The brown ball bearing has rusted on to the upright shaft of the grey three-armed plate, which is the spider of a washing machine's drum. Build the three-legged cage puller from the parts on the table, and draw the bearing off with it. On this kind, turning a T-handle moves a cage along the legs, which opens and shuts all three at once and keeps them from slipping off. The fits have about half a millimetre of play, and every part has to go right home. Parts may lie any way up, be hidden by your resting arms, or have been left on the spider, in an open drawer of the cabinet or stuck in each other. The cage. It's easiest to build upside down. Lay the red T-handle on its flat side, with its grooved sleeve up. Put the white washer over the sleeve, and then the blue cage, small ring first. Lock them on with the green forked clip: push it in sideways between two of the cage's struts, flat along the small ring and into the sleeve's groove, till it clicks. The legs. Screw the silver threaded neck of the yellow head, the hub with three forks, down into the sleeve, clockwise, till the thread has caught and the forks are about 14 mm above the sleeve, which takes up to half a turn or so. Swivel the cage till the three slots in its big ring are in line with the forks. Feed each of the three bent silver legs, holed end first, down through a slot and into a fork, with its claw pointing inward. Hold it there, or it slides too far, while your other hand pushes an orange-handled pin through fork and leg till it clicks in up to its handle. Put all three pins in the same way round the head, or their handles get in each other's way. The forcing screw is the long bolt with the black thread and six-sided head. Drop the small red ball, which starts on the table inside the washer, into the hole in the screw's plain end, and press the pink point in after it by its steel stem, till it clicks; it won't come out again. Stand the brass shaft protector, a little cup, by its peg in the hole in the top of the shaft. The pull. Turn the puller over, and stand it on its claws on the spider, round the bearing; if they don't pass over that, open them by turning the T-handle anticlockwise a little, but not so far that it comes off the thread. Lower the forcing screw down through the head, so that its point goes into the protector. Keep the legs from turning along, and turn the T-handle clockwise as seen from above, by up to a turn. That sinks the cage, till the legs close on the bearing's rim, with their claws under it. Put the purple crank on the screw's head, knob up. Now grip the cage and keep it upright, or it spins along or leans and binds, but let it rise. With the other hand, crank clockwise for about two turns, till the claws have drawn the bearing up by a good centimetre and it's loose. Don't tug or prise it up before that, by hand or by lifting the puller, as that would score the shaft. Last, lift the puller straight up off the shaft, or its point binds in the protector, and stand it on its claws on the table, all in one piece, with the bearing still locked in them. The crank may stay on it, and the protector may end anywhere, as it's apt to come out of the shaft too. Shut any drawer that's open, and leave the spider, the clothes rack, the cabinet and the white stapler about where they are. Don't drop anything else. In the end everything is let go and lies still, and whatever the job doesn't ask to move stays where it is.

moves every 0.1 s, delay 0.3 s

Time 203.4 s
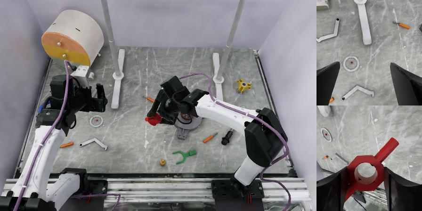C559 R505711362454583533581554478057 L449687370526554580596485478090

R493466502498493522490 L534491513512506489500
R492465501498493523490 L538488510513507488500
R494464500497493525490 L547490506513510486500
R496463501496493526490 L551492500512511485500
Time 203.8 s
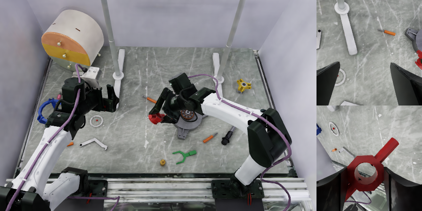C559 R507709363444578527574562475057 L460689373536545582593480470090

R496461500495493527490 L549491498512510484500
R495460500495492527490 L547487496512510484500
R495459499495492527490 L545485491512510483500
R497460498495492528490 L543484488512510482500
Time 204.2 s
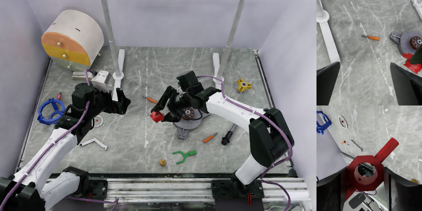C559 R508707363433571520565570471057 L473691373549535580587474459090

R497462497495492527490 L540484485511510482500
R499464497495492526490 L537483482510510482500
R499464497496492525490 L532481482509509483500
R499466498496492523490 L528481482508509484500
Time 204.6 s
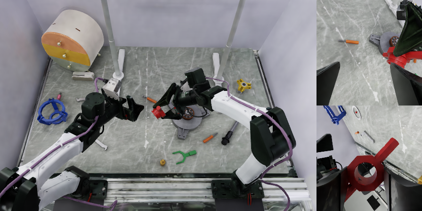C559 R509701364421560514552578466057 L486692368562523575577466446090

R499471497497492520490 L523482485507507486500
R499475497498493517490 L517484490506505488500
R498480496500493513490 L516485494505504490500
R499483496501494510490 L515486498504503492500
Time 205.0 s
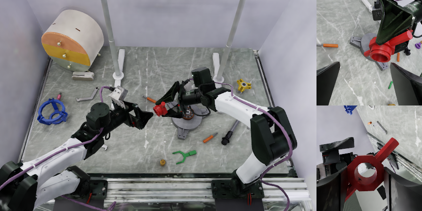C559 R510696365412547509540583461057 L496692361572512569567460437090

R499484497502494509490 L514488500503503493500
R499485498502495508490 L513489500503502494500
R499486498502495507490 L512487501504502494500
R500488498502496506490 L513486501504502493500
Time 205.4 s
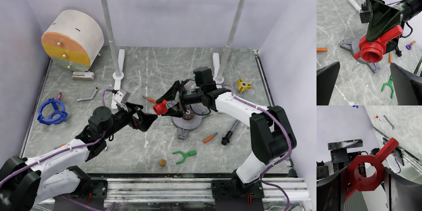C559 R510694364409541507535584459057 L500691359575507566562458434090

R500491498501497505490 L513485502504502493500
R499493498501498503490 L510484502504501494500
R499496499 L507483501504501494500
L505482501504500495500
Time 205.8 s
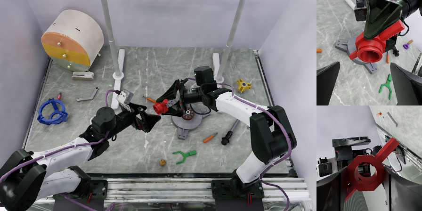C559 R510692364407537505532586461057 L503692359577506564559456432090

L504482502504500495500
L504484502504500495500
L504484502504500495500
L503485502503500496500
